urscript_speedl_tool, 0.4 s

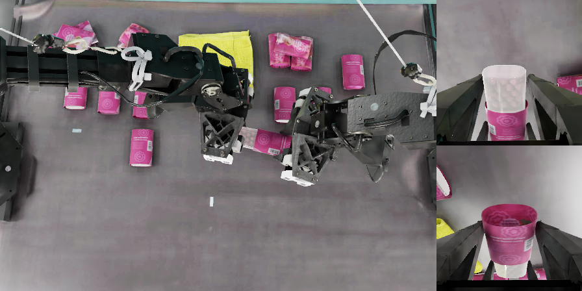R 114 733 213, -36 93 9, -25 0 -97, 41. L 35 735 232, 23 97 -7, 24 1 97, 34. Camera 806, 0 96 28, 100 0 0

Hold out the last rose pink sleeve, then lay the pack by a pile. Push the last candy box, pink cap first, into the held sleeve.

speedl(in_tool([0.000, 0.000, 0.000, 0.00, 0.00, 0.00]), a=5) # right
rq_move(132) # right
speedl(in_tool([-0.043, 0.001, 0.010, 0.00, 0.01, -0.01]), a=5) # left
rq_move(61) # left
